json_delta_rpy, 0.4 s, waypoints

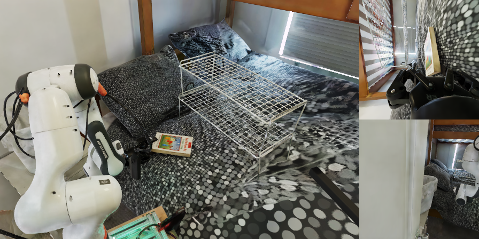R 386 386 51, 98 18 -11, -10 -3 -99, 76. Camera 67 -483 923, 36 70 -61, 89 -46 0

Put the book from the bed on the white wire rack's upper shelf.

{"arm": {"position": {"x": -0.2, "y": -0.5, "z": 0.6}, "rotation": {"roll": 0.4, "pitch": 0.2, "yaw": 0.4}, "grip": 0.19}}
